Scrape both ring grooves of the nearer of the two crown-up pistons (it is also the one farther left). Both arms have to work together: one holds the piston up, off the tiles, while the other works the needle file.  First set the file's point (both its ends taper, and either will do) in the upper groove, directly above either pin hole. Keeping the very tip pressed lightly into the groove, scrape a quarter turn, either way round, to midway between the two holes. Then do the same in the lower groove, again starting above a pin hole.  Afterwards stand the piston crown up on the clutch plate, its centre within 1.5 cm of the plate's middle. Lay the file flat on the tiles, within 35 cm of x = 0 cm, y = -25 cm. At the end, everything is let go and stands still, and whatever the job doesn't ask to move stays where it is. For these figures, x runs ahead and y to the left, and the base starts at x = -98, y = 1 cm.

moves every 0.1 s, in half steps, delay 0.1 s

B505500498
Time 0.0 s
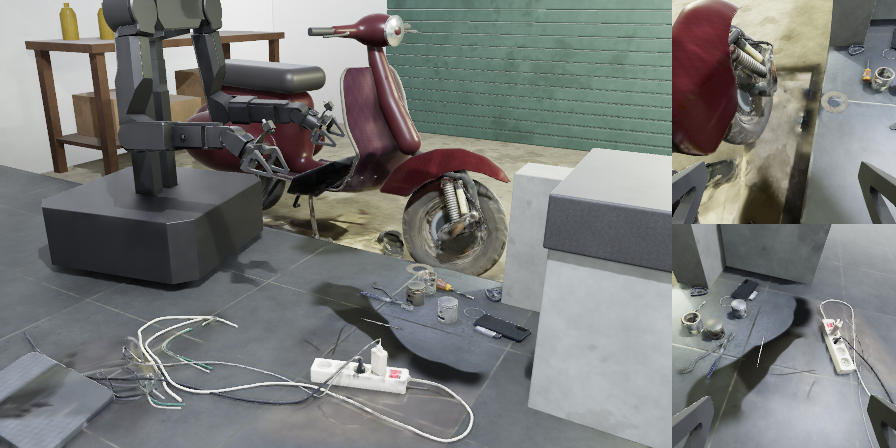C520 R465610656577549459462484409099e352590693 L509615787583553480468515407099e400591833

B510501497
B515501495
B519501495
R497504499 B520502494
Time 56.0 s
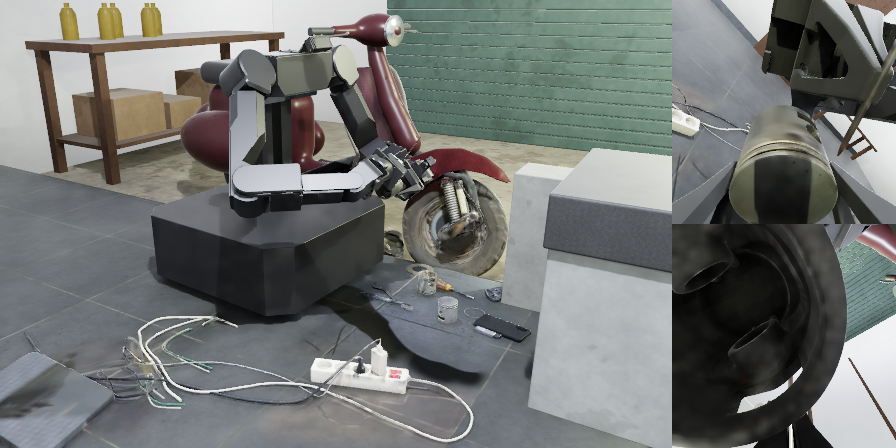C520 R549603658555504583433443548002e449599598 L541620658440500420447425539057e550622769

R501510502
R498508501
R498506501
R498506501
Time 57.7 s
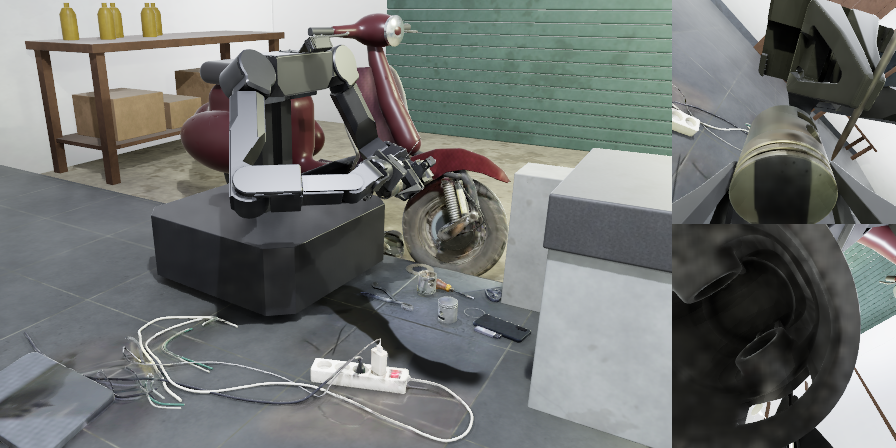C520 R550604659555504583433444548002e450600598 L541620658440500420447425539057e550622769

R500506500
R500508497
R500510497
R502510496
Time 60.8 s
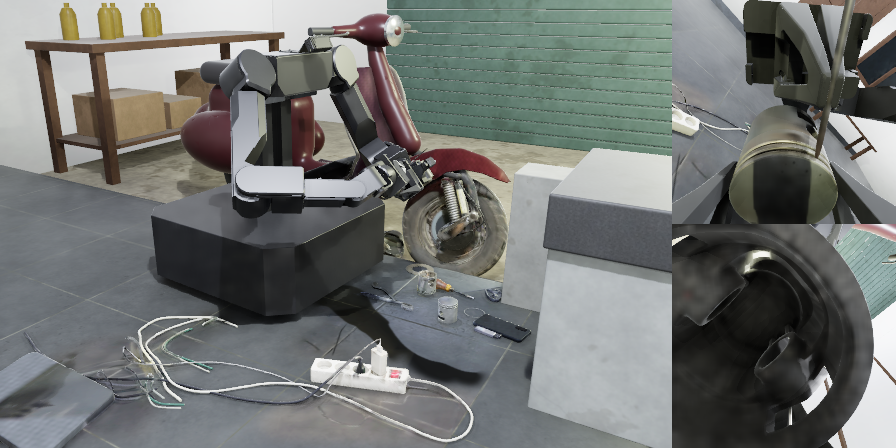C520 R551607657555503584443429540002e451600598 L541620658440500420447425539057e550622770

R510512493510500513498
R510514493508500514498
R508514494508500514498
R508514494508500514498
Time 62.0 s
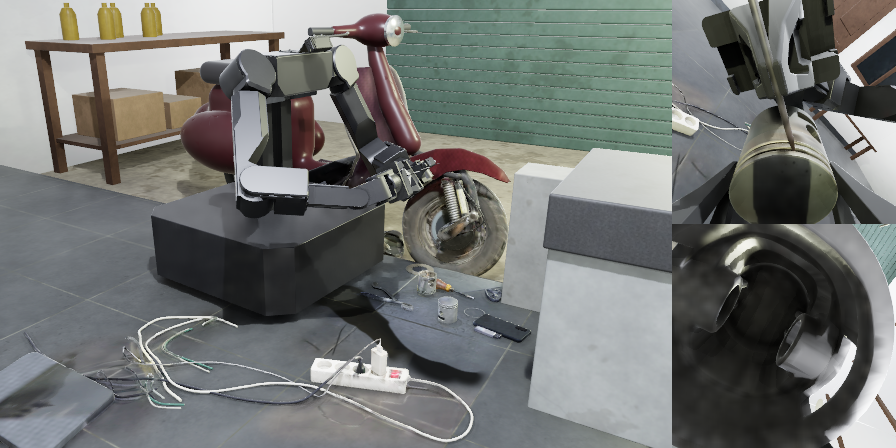C520 R555611654555501584463411525002e454600599 L541620658440500420447425539057e550622770

R505516496508498514498
R505516496508500514498
R503514498510500513498
R502514499510500513498
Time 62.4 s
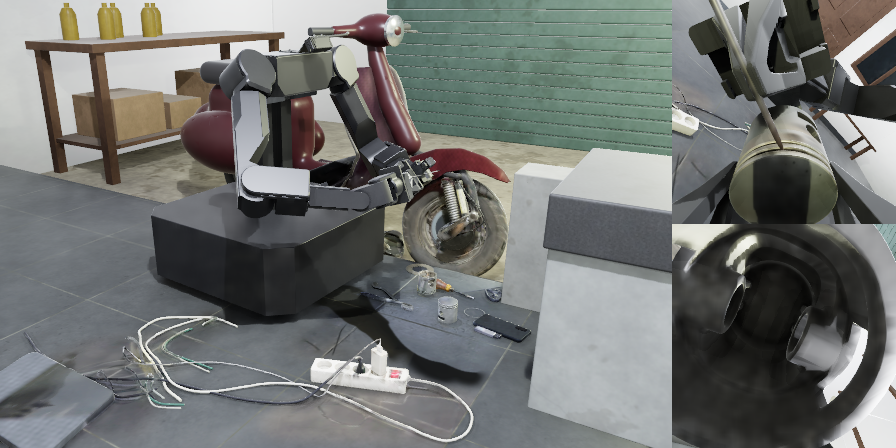C520 R556612654554501584471407520002e454600599 L541620658440500420447425539057e550622770

R503514498510500513498
R503512500510498513498
R503514500510498513498 L500504500
R503514500510500513498 L500504500
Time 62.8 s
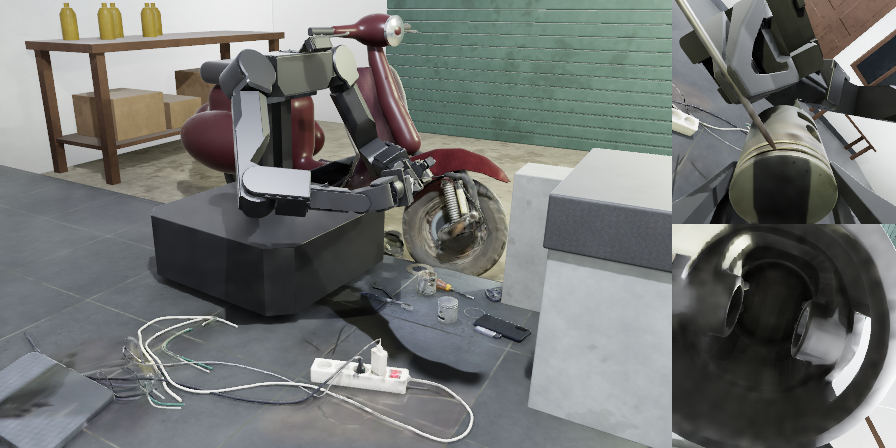C520 R556614653554500584478403514002e455600599 L541620658440500420447425539057e550622770

R503514500510500513498 L500504500
R501512502510498513498 L501504502
R501512502510498513498 L501504502
R501512502510498513498 L500504500
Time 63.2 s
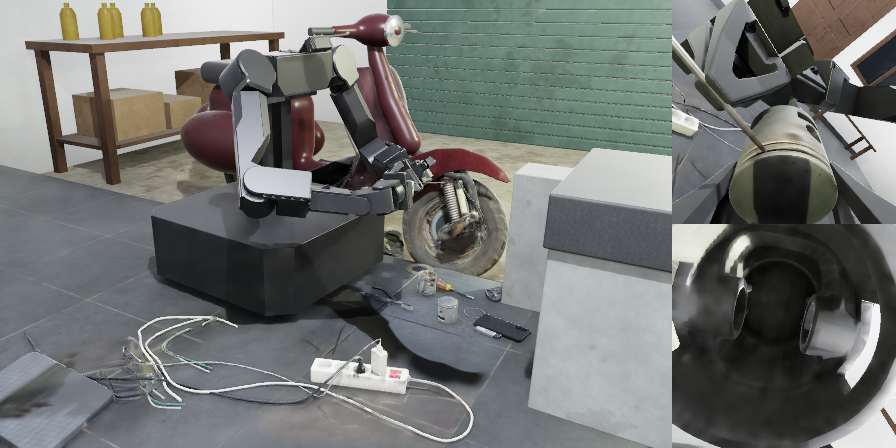C520 R557616653554500584487401508002e455600599 L541620658440500420447425539057e550622770

R501512502510500513498
R501512502510500513498
R500510503510498513498 L501504502
R500510503511498512498 L500504500
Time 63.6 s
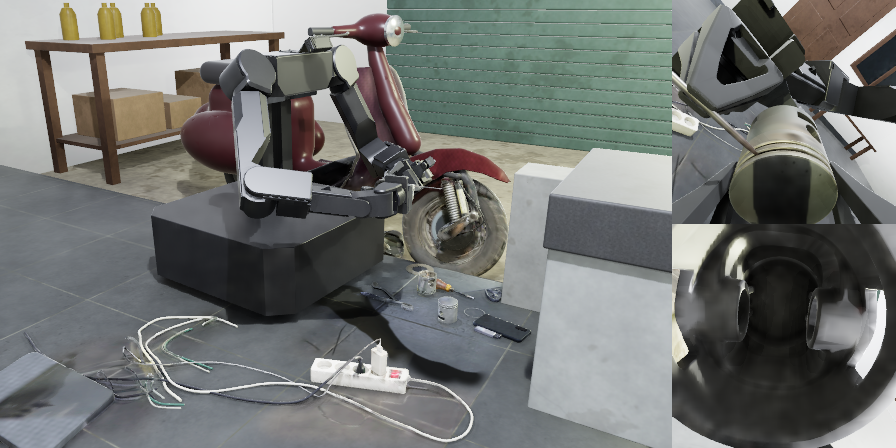C520 R557618652554499584495400502002e456600600 L541620658440500420447425539057e550622770

R500510503511500512498
R500512503510500513498
R500512503510500513498 L500504500
R500512503511500512498 L500504500
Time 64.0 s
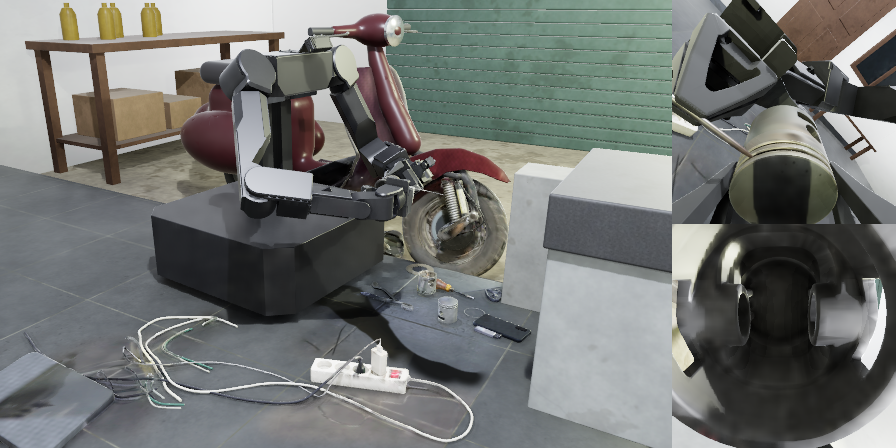C520 R557620652554499584504400496002e456601600 L541620658440500420447425540057e550622770

R500512503511500512498
R500510503508500507498
R498506504
R500504503
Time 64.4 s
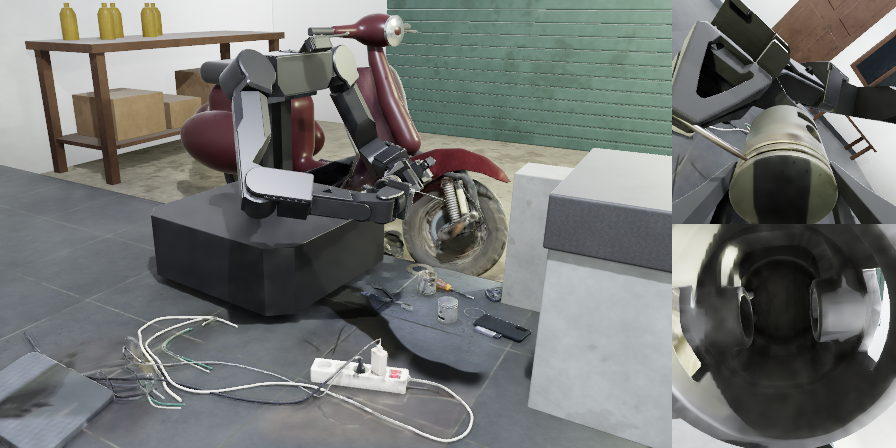C520 R557621652554498584509401492002e456601600 L541620658440500420447425540057e550622770

R500504503
R498504504
R498502504
R498502504
R498502504
R498502504
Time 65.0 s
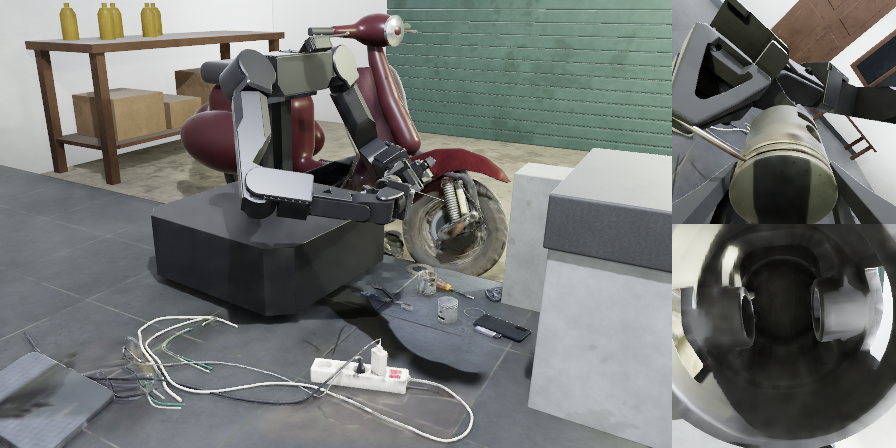C520 R557621652554498584510401491002e456601600 L541620658440500420447425539057e550622770

R498502504
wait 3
R496506495
R493508490
R492508493
R495510496
R500508497
R502508493
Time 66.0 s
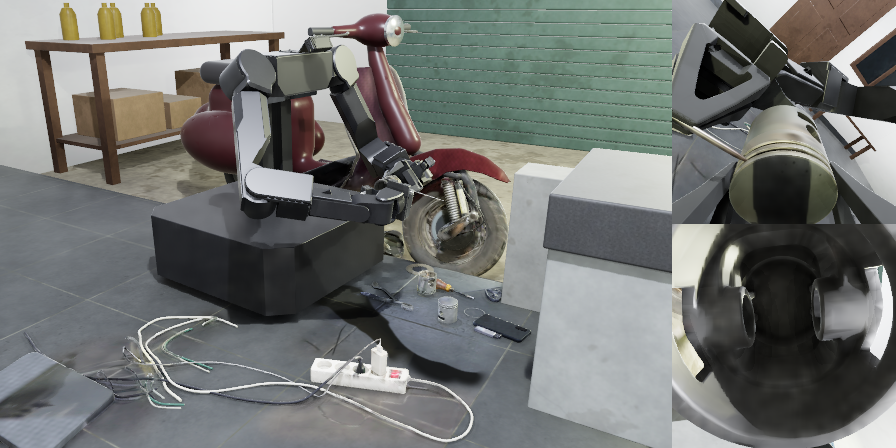C520 R557621652554497584509401490002e456601600 L540620658440500420447425540057e550622770

R506508488
R509506486
R513504480
R516500478
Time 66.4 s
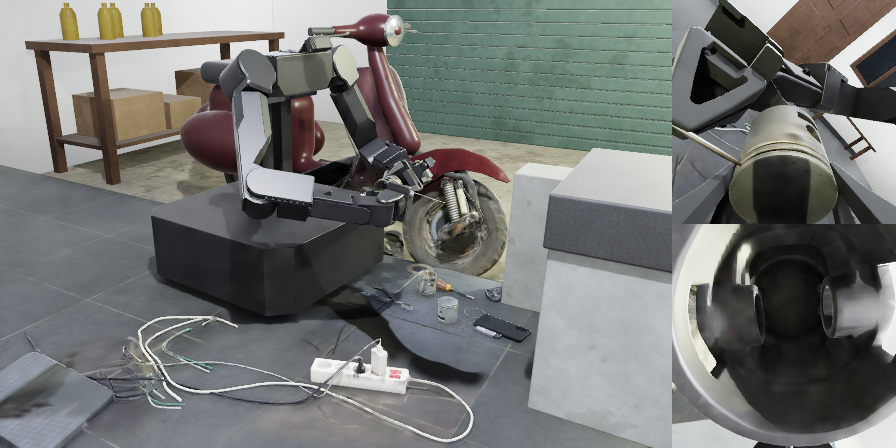C520 R557623652553497585510401490002e457602601 L541620658440500420447425539057e550622770

R519498476
R521492475
R525488474
R529484479
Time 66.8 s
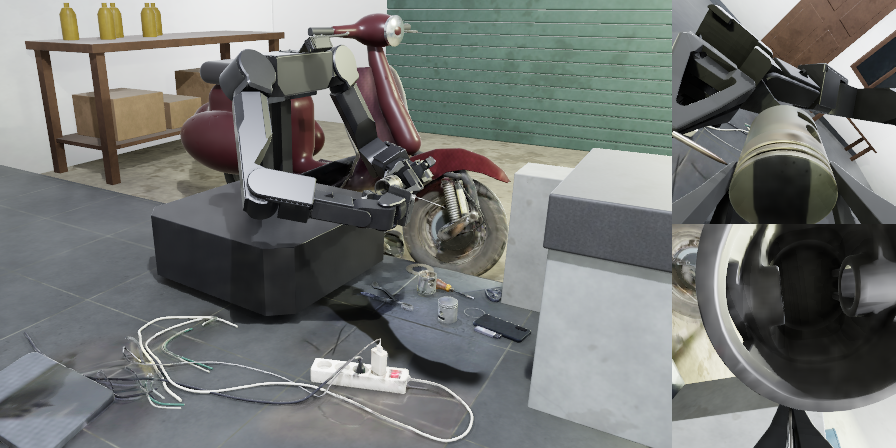C520 R558625650553498585512401490002e458602601 L541620658441500420447425539057e550622770

R528468487489502486498
R525454494481502474498
R515446496475502466498
R506444501477500465498
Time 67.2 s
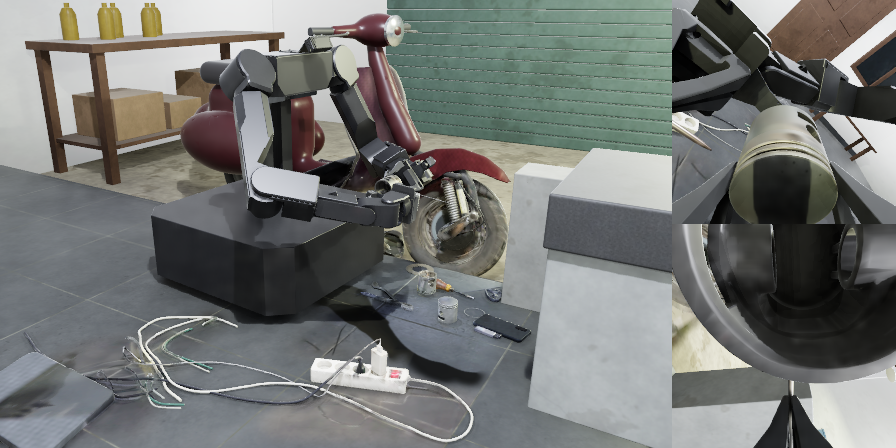C520 R561622650554499584503400497002e460601601 L541620658441500420447425539057e550622770

R494448499477500465498
R495446494475500466498
R490448487475502466498
R491448484474504465498
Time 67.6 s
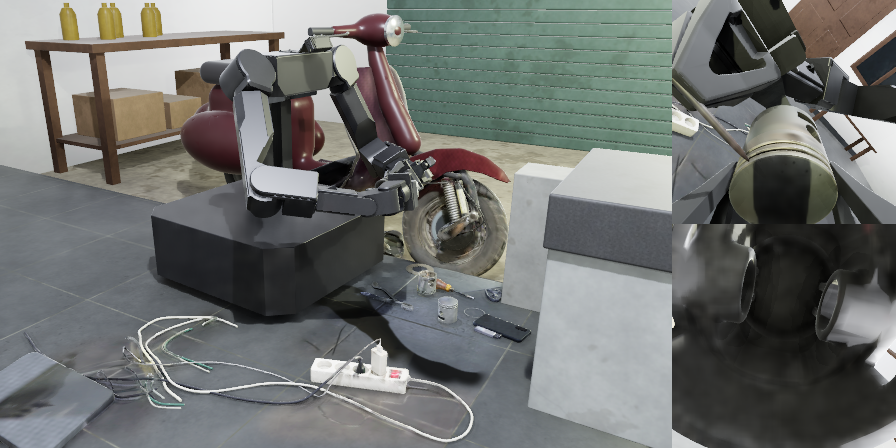C520 R559616653552500585482402511002e459600600 L541620658441500420447425539057e550622770

R487450490477502465498
R484452492477502465498
R484456492475502466498
R479460495475502466498
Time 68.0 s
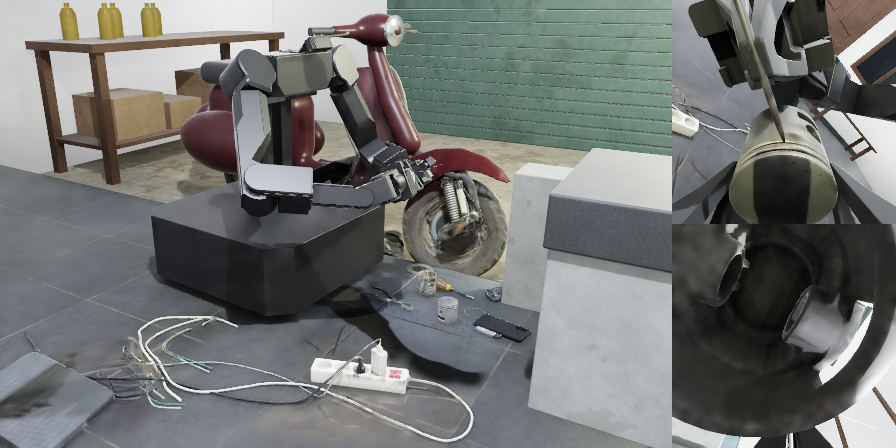C520 R556609653553502585461412526002e456598598 L541620658441500420447425539057e550622770

R479462498475502466498
R476464501478502467498
R474472502480502470498
R475478503482502476498
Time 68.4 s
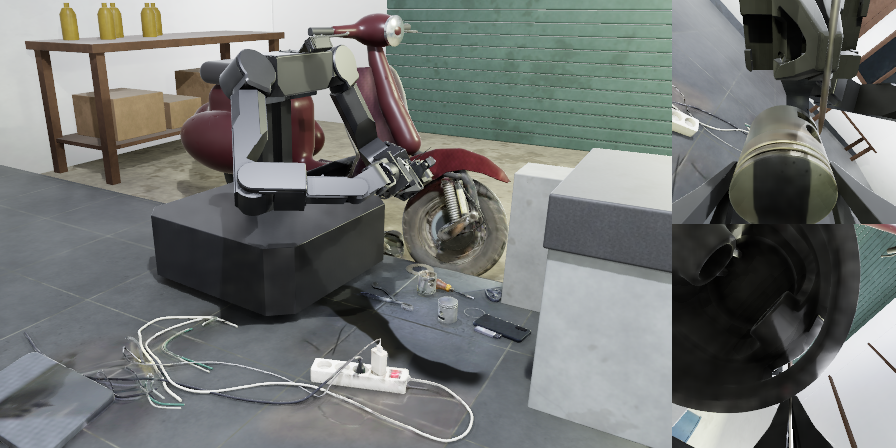C520 R552604655554504584444427539002e452597597 L541620658441500420447425539057e550622770

R480480503486502481498
R487480500491502484498
R489486498490502487498
R489490498489502486498
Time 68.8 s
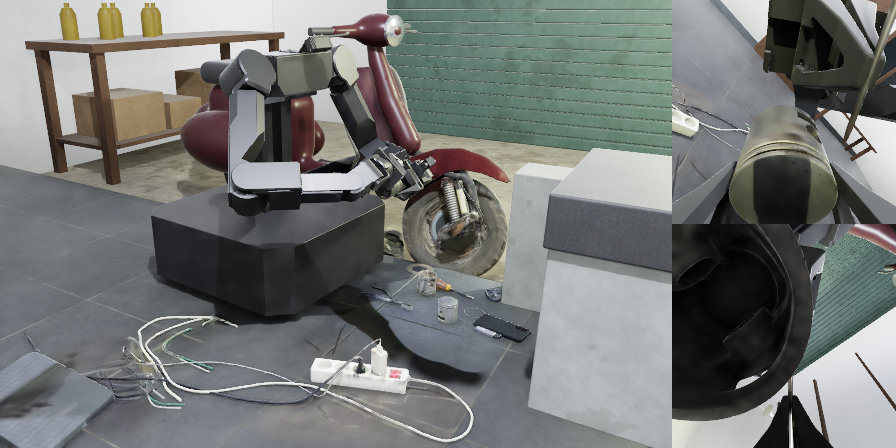C520 R549603657555504584437437544002e449597596 L541620658441500420447425539057e550622770

R488488497490502487498
R494492492494502492498
R499496488496502495498
R503500488
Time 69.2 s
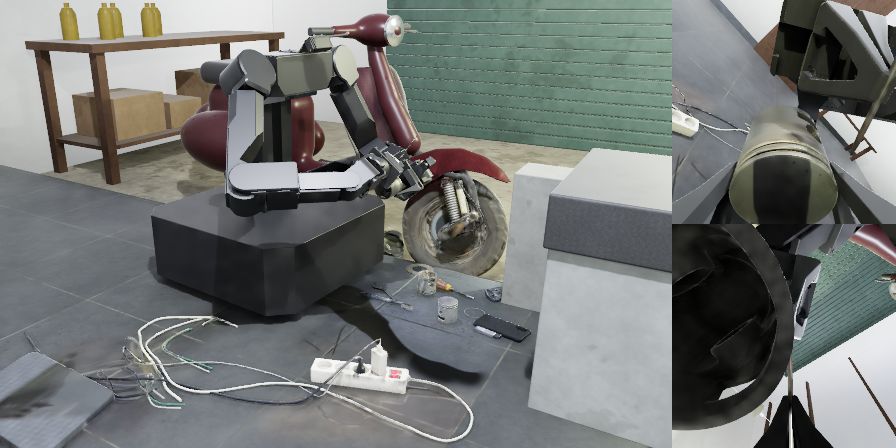C520 R547602659554504584433441546002e448598597 L541620658441500420447425539057e550622770

R505504486
R505500486
R505500486
R506498488
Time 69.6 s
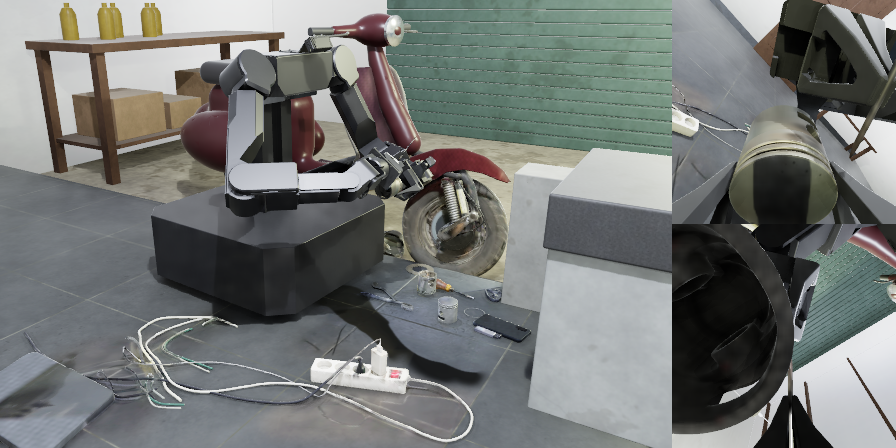C520 R546603659554504584433442546002e447598597 L541620658441500420447425539057e550622770

R506496488
R506498488
R506498488
R504496489
R502496493
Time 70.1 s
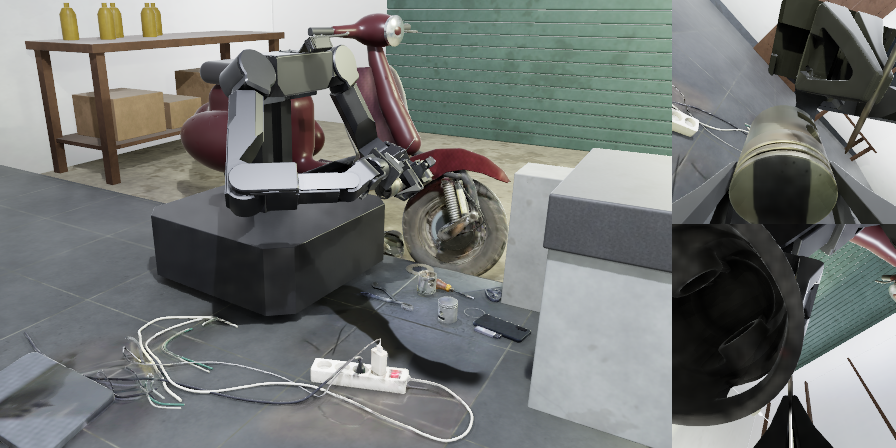C520 R547602658555504584433442547002e447598597 L541620658441500420447425539057e550622770

R502498496
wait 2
R502504499
R502506499
R504506499
R504506499
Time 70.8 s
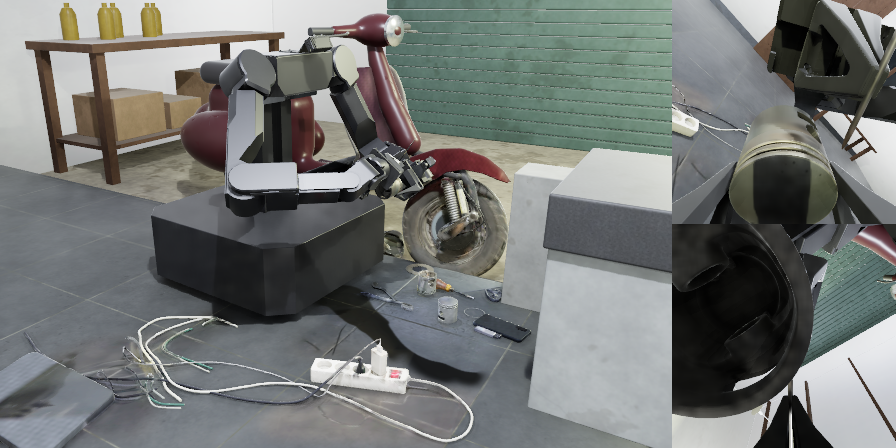C520 R547603657555504583433443548002e447598597 L541620658441500420447425539057e550622770

R504506502
R505508504
R504506505
R504506505
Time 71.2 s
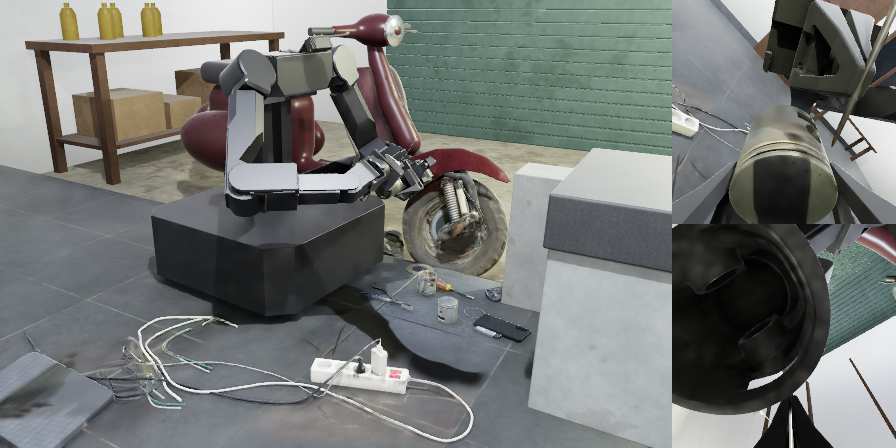C520 R548604656556505583433443548002e447598597 L541620658441500420447425539057e550622770

R502504506
R502504503
R501504504
R501504504
R502504506
R501502504
R501502504
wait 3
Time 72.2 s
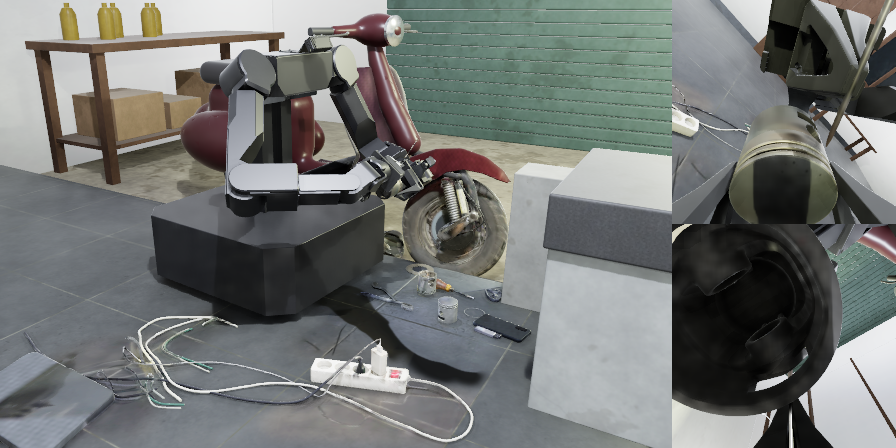C520 R548604656556505583433443548002e448598597 L541620658441500420447425539057e550622770

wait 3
R500504503
R501504504
R501502504
hold
